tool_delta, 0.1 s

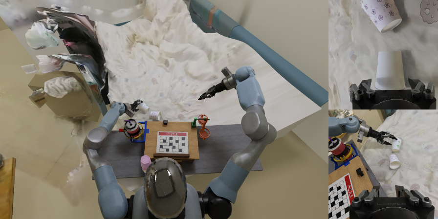R 212 931 712, -68 73 5, 44 35 83, 32. L -217 1249 878, 40 70 59, -54 70 -47, 80. Camera 1296, -1 83 56, 100 2 0

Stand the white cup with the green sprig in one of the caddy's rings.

R500500500500500500501 L496503517500499500501
